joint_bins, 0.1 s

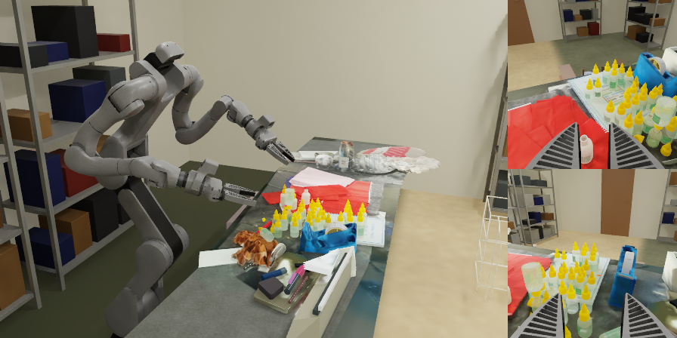R joints -100 -10 16 -147 12 -25 23, 432 -187 165, 89 36 -30, 37 -93 -1, 70. L joints 77 16 -13 -162 -15 72 -17, 464 173 196, 82 -31 -49, -36 -93 -2, 34. Camera 979 -1666 850, -32 88 -34, 94 34 0

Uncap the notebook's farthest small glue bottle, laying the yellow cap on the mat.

138 123 125 139 128 132 133 149 113 137 131 139 114 133 131 73
